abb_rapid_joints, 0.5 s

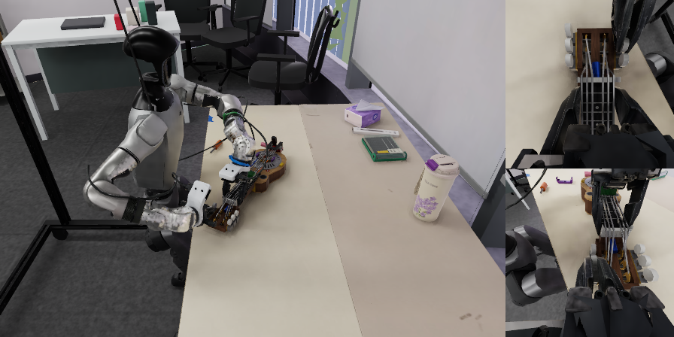R joints 39 -59 -11 -20 30 -10 51, 147 -171 43, 39 77 -50, 89 -46 -1, 7. L joints -86 9 -77 11 -33 43 -48, 209 -131 44, -22 -44 -87, -89 46 0, 44. Camera 257 -963 768, 1 81 -59, 100 -2 0
T_ROB_R: MoveAbsJ [38.6,-58.9,-11.3,-19.6,30.2,-10.4,51.4], vmax, fine, tool0;
T_ROB_R: g_MoveTo 7.0;
T_ROB_L: MoveAbsJ [-85.8,9.1,-77.1,11.2,-33.0,42.9,-47.7], vmax, fine, tool0;
T_ROB_L: g_MoveTo 44.0;

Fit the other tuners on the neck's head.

T_ROB_R: MoveAbsJ [37.0,-59.2,-10.8,-18.5,31.0,-10.0,52.1], vmax, fine, tool0;
T_ROB_R: g_MoveTo 0.0;
T_ROB_L: MoveAbsJ [-85.8,9.2,-77.1,11.3,-33.0,43.1,-47.4], vmax, fine, tool0;
T_ROB_L: g_MoveTo 28.4;
